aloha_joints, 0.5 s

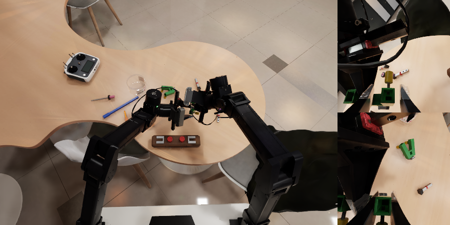R joints 15 111 98 -38 -20 -57, 483 -114 157, 43 48 -76, 90 -28 34, 16. L joints -30 129 95 14 58 68, 445 -101 145, 3 -98 -20, -68 13 -72, 36. Camera 48 6 877, 48 -1 -88, -3 -100 -1
[-0.518, 2.256, 1.651, 0.250, 1.012, 1.178, 0.41, 0.267, 1.944, 1.706, -0.668, -0.340, -1.000, 0.18]

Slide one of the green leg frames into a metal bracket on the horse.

[-0.437, 2.118, 1.555, 0.005, 1.001, 1.208, 0.43, 0.265, 1.944, 1.706, -0.668, -0.340, -1.000, 0.06]
